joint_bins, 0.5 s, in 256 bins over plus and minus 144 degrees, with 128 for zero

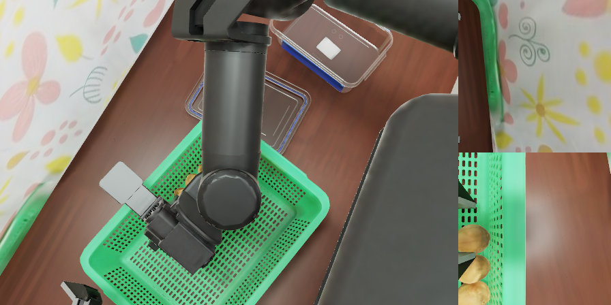R joints -72 -10 122 -110 -143 -40 -73, 295 38 40, 25 -6 -97, -24 -97 0, 48. L joints 21 12 11 -159 25 78 5, 362 228 222, 81 -12 -57, -14 -99 0, 107. Camera 176 39 840, 10 -19 -98, -89 -45 0

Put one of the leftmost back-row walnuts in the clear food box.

129 129 128 131 128 129 130 105 128 128 128 128 128 128 128 255
